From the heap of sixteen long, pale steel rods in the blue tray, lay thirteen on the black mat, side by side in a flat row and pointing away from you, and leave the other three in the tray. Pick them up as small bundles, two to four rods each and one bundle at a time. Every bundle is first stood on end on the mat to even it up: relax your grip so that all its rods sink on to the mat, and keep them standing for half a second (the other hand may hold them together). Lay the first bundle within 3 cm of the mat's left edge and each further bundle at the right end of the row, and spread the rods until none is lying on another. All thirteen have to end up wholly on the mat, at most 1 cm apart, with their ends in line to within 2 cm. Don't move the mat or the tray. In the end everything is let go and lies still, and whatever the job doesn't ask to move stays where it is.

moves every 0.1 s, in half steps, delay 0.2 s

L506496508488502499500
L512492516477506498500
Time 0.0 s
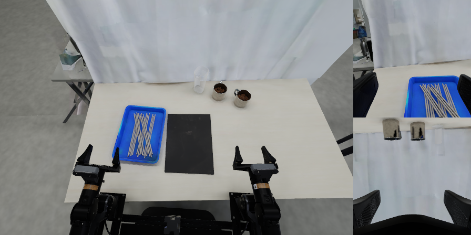C561 R570673311499512599400495500100 L425668311509505600599509491100

L524486533458510495500
L536480545447512491500
L546484556439512491500
L550488561436510490500
L553498566434506491500
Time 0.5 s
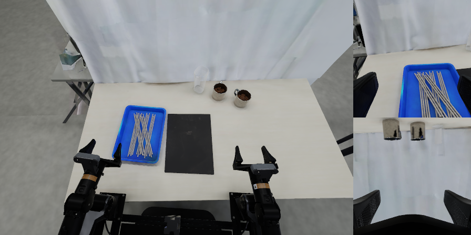C561 R570673311499512599400495500100 L428666316513528595599506484100

L552508569433504494500
L552520570433500498500
L556528569433498498500
L558540568434494500500
L558548568433492502500
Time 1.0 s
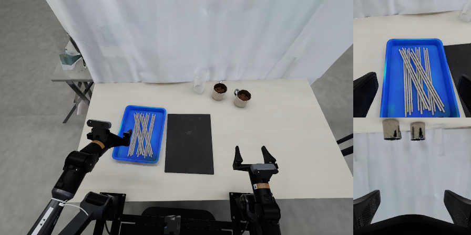C561 R570673311499512599400495500100 L439668332518571568598493481100

L549550559443492505500
L542548549452492505500
L533536533464492503500
L528528522475494503500
L518514511485496500500
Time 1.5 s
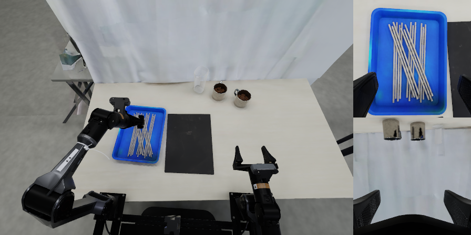C561 R570673311499512599400495500100 L448678345511593536599492490100

L512506503493498499500
L509500500
L508498498
L509498500
L509498500
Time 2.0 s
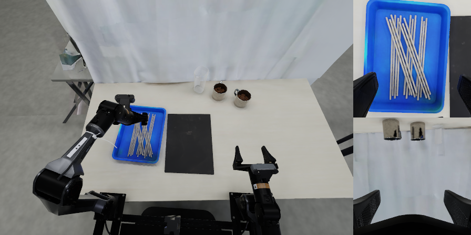C561 R570673311499512599400495500100 L449680346510595531599493492100

L506500499
L504500500
hold
hold
hold
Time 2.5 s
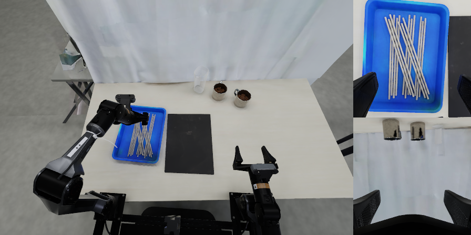C561 R570673311499512599400495500100 L450680346510595531599492492100

hold
hold
L501524502494494501460
L503548503487486500460
L507584506477476502460
L509610509470470503467
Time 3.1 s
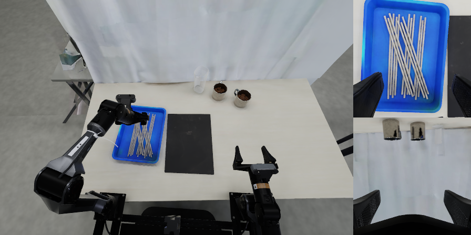C561 R570673311499512599400495500100 L450683346509596528600492495066

L510626513469466504479
L509626515471464505493
L510620517476468505500
L510616517478470506500
L509594514486482504500
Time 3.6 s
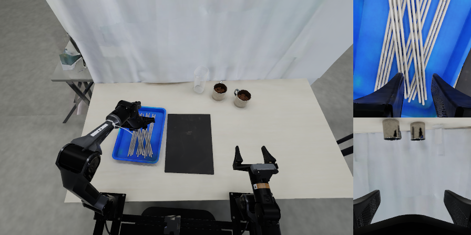C561 R570673311499512599400495500100 L452708347501600505598498519033

L505574511493490503500
L504546509
L504530509
L502514508
L501506506
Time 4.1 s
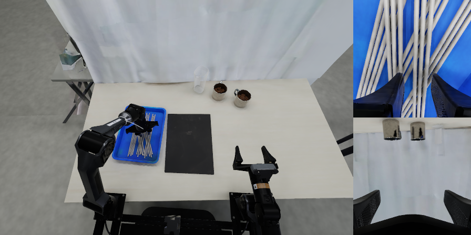C561 R570673311499512599400495500100 L453723348498600497596503527033

L500502504
hold
hold
hold
hold
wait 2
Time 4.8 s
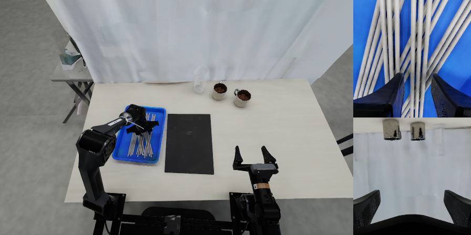C561 R570673311499512599400495500100 L453723348499600498596502527033

L498502496
L498502496
L498502496
hold
hold
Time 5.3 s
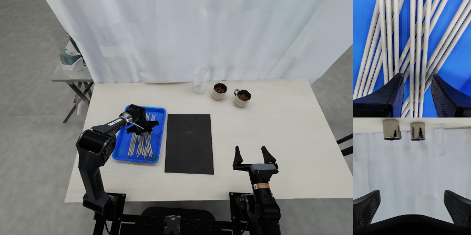C561 R570673311499512599400495500100 L453724349499600499596501528033

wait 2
L501506502
L501512502
L503512501
L503514501
L503516501
L501514502
L500514500
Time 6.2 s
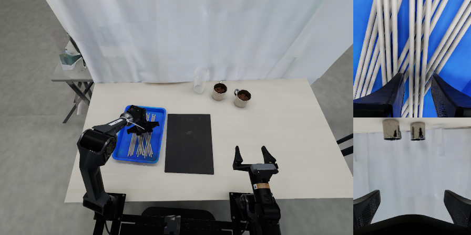C561 R570673311499512599400495500100 L453725349499600499596501528033

L500516500
L500514500
L500516500
L500518500
L500516500
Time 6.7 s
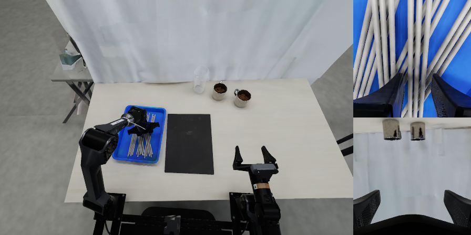C561 R570673311499512599400495500100 L453728349499600499596501528033

L500516500
L500500500
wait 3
L500502500500500500494
L500504500500500500494
L499504498500500500488
L497502499498500501488
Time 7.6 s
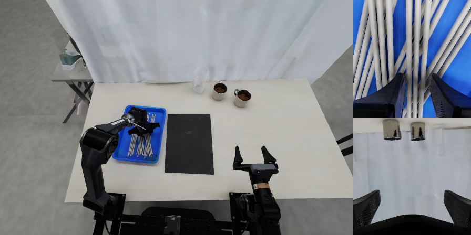C561 R570673311499512599400495500100 L454729349499600499596501527030

L497502499498500501488
L497502497498500501489
L497502499500500500490
L497502499500500500494
L497502499498500501494
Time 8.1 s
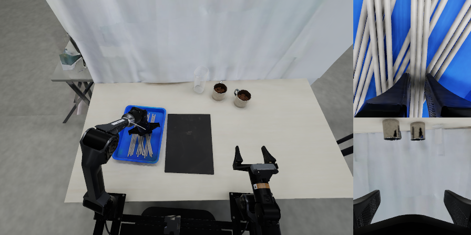C561 R570673311499512599400495500100 L454729349499600499596501527018

L499502498498500501494
R493496510495496498460 L496478491496500502504
R485490520491492495460 L494452487493500503500
R473480537487484491460 L503410505507502497500
R463466548489480485479 L513368529526506490500
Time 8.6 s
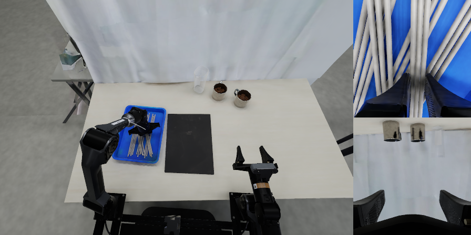C561 R570674311499514599400495500076 L454729348499600498596502527018

R458462557492478482491 L528340551551512481500
R455464560495478480500 L532330556564518477500
R454468563498478481500 L537344547569522477500
R452472564501478482500 L546360543570526479500
R452474564503478483500 L558378539569530481500
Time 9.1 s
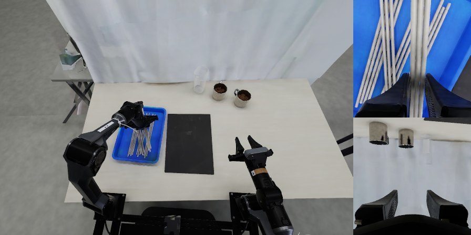C561 R562670321487525596401502486045 L455706352506598517597490522018

R452476564504476485500 L565386540569532481500
R451480565503476488500 L571390540571534482500
R449482566503474492500 L574392541574534483500
R446488565502472495500 L577396537572532484500
R448490564502470495500 L580398535572532484500
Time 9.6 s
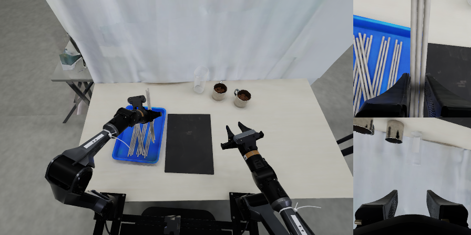C561 R554666334477528593404512473045 L466689358524583551597475495018

R448496564500470496500 L581402531572530484500
R450498563499472498500 L580402529573528486500
R450504563497470499500 L583402528574526483500
R452506562496470502500 L584406525573524482500
R451508560495468503500 L585416522572522480500
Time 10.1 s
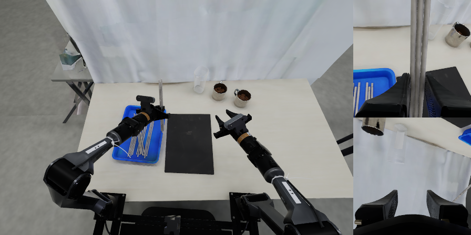C561 R544667347461530587412515455045 L480678364542555572591477465018

R450512558495468503500 L584422520572520480500
R452518558492466502500 L589428521572518480500
R452522558492466502500 L591434520571516478500
R457522551492468502500 L598450521568514475500
R463522544494472501500 L604460525564514472500
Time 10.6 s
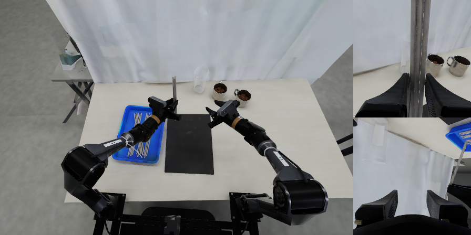C561 R534670360443533575424512436045 L497673368557519580582487445018

R463512539496482502500 L606490528553512477500
R460506538498490501500 L604520529543510482500
R450508545 L571530520527508492500
R438512551 L542526509515504495500
R448520549 L518504505509502496500
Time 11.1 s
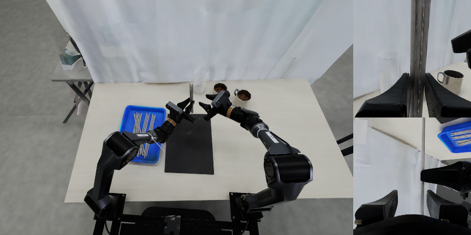C561 R526673369432535565434509426045 L517684374564494576576497435018

R462520542 L512484503509502496500
R480514527 L512462501510502493500
R492506515 L512448501514502491500
R497502508 L512444501514502491500
R498500505 L512444501514502491500
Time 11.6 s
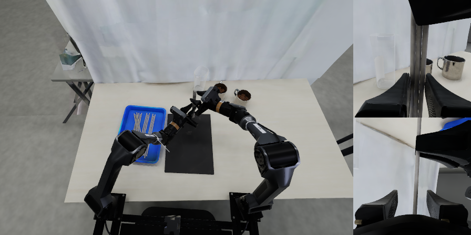C561 R517676377432536564434508425045 L519695375565498576576499435018

R498500505 L512444501514502491500
R498500505 L512444501514502491500
R500500504 L509450500512502492500
L506460499510502493500
L504470498506500495500
